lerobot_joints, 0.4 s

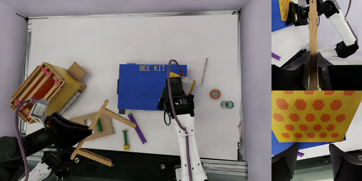R joints 11 100 81 -69 3 28, 291 -249 101, 5 -4 -100, -32 -95 2, 64. L joints -35 65 72 -23 27 -58, 228 26 373, 47 -85 -25, -26 -40 88, 14. Camera 327 -194 896, 5 13 -99, 4 -99 -13
{"right_j1.pos": 10.7, "right_j2.pos": 99.6, "right_j3.pos": 81.3, "right_j4.pos": -68.8, "right_j5.pos": 2.6, "right_j6.pos": 27.7, "right_grip.pos": 63, "left_j1.pos": -34.7, "left_j2.pos": 64.9, "left_j3.pos": 72.1, "left_j4.pos": -22.9, "left_j5.pos": 26.7, "left_j6.pos": -58.0, "left_grip.pos": 14}

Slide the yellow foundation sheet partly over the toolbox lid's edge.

{"right_j1.pos": 10.1, "right_j2.pos": 103.2, "right_j3.pos": 85.5, "right_j4.pos": -64.4, "right_j5.pos": 4.5, "right_j6.pos": 27.8, "right_grip.pos": 62, "left_j1.pos": -34.7, "left_j2.pos": 64.9, "left_j3.pos": 72.1, "left_j4.pos": -22.9, "left_j5.pos": 26.7, "left_j6.pos": -58.0, "left_grip.pos": 0}
